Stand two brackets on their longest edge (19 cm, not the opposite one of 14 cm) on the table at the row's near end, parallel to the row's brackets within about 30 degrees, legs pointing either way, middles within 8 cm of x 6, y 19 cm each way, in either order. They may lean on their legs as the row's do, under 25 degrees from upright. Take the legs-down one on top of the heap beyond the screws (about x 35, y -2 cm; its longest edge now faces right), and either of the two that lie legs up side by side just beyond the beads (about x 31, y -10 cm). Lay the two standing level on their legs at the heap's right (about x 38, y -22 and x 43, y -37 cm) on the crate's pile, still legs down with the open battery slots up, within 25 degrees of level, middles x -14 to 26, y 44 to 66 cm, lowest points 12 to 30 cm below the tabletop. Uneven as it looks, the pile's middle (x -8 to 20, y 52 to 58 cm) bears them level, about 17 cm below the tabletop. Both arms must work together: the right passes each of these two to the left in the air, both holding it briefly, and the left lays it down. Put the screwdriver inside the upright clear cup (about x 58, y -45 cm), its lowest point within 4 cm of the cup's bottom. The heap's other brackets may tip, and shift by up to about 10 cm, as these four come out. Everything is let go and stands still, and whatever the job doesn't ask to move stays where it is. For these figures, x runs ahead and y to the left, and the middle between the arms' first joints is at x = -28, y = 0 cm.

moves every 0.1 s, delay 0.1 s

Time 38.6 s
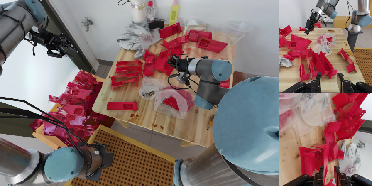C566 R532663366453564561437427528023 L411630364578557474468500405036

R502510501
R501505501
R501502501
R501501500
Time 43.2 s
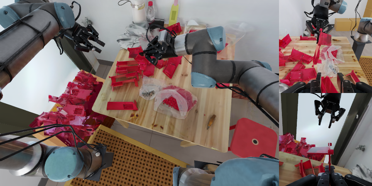C566 R491623354417547529527487596003 L458617360578557474468500405036

R485486488485507513497 L540488495
R491491493491504508497 L524492497
R495495496495502504497 L512496498
R497497498 L506497499
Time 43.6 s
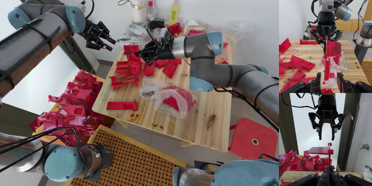C566 R488621352414543529532500595003 L465615359578557474468500405036

R498498499 L503499499
R499498499
hold
hold
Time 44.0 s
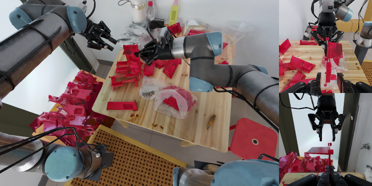C566 R488621352414543529532501595003 L466615359578557473468500405036

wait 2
L504504501500502498500
L509510502500505496500
L521519498500505495500
L533528495500505496500
L535528492500504497500
L535527490500503498500
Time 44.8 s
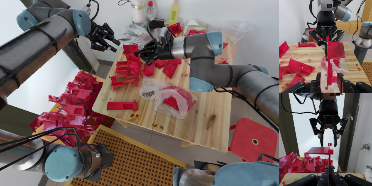C566 R488620352414542529532500595003 L472620358579554470464502407036

L530523491
L525519491
L517514494
L511509496
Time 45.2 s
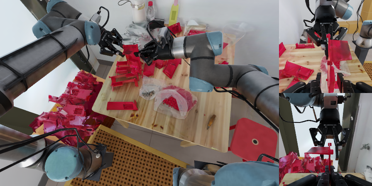C566 R488620352414542529532500595003 L478624356579554469463502407036

L506505498499500500465
L503503499499500500465
L501502500499500500465
L501502500
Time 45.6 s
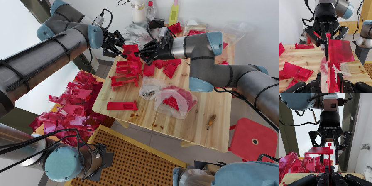C566 R488620352414542529532500595003 L480625356579554469462502407020

L500502500500500500481
hold
hold
hold
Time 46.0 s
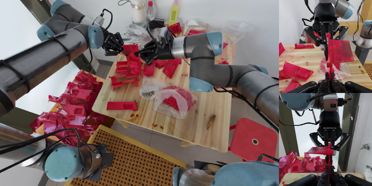C566 R488620352414543529532500595003 L480625356579553469463502407003

hold
R500500500500500500537
R500500500501500500537
R500500500501500500537
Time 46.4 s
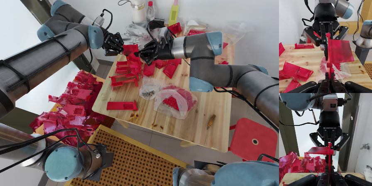C566 R488620352414542529532500595008 L480625356579553469463502407003

R500500500501500500537
R506497498500500500526
R511495496500500500511
R528488491499501500500
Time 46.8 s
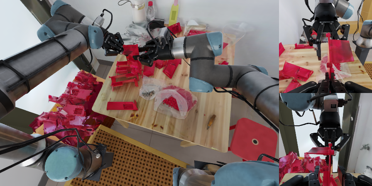C566 R489620351414542529532500595040 L480625356579553469463502407003

R543481486498502499500
R558488477490510497500 L499502499501499503497
R568496470483517494500 L498503497501498507497
R574510463473527491500 L495506492504494516497
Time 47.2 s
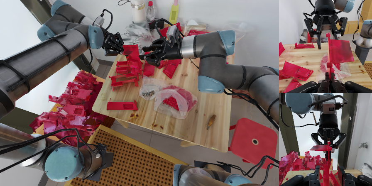C566 R501617347417546531538506592040 L479626355578556470463501407003

R577521458465534488500 L492508487507492524497
R578529454460539487500 L488512482510488534497
R579534452457542486500 L484515478512485542497
R580536451456543486500 L481517475514483548497
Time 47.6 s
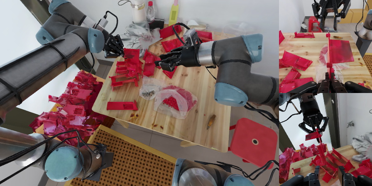C566 R519623337433565536565527571040 L477630351562576480470499404003

R580537450456544485500 L479517474516481552497
R580537449456544485500 L477517473517481554497
R580536449455545485500 L476516473518480555497
R580535449455545485500 L476515473518481555497
